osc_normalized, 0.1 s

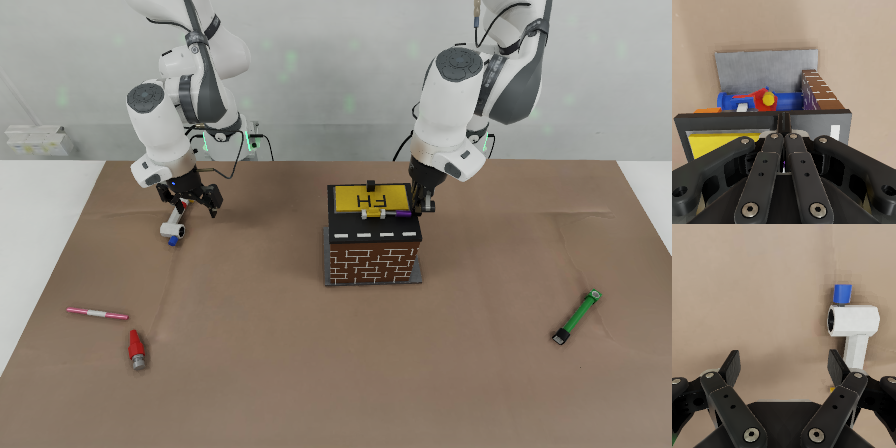R 427 -384 84, 3 2 -100, -16 -99 -2, 84. L 518 139 207, 3 -2 -100, 100 1 3, 0. Camera 1058 -40 876, -60 1 -80, 0 100 1

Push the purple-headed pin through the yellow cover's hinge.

[0.000, 0.000, 0.000, 0.000, 0.000, 0.000, -0.92, 0.001, -0.017, 0.000, 0.000, 0.000, 0.000, 1.00]
